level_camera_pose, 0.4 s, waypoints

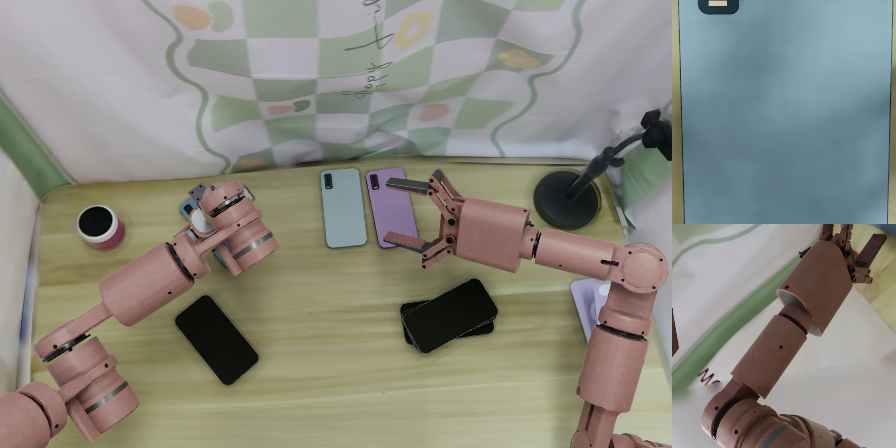R 72 798 318, -89 28 35, 0 78 -63, 79. L -214 1007 379, -22 94 26, 76 0 64, 81. Camera 1015, 0 94 35, 100 0 0
R518699329411528535500578437079 L447752345478594526576500564081

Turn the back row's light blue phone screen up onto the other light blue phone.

R518700329410528535500578437081 L447752345478594526576500565055
